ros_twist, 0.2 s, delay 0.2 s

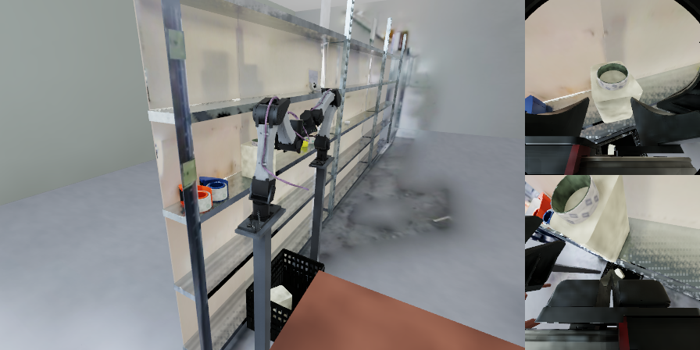R 131 -124 137, 75 44 -48, 34 -89 -29, 0. L 160 7 192, 93 -37 -4, -37 -93 -4, 86. Camera -417 1185 522, 43 -83 -35, -89 -46 0

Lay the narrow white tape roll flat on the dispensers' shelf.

right_twist: {linear: {x: 0.000, y: 0.000, z: 0.000}, angular: {x: 0.00, y: 0.00, z: 0.00}}
right_gripper: {position: 0.000}
left_twist: {linear: {x: 0.000, y: 0.003, z: -0.001}, angular: {x: 0.01, y: 0.00, z: 0.01}}
left_gripper: {position: 0.087}
